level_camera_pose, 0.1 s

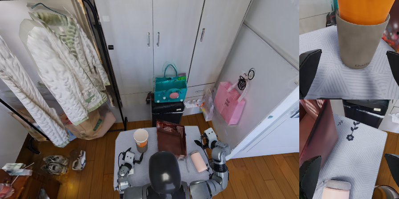R 311 899 425, -39 64 66, 89 6 46, 82. L -90 983 375, 38 28 88, 92 -1 -39, 82. Camera 1063, -1 77 63, 100 1 0
R578725356461564566589506546082 L477746344538528588592499461082

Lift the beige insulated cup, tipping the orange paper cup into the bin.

L479747343539527588591499459082
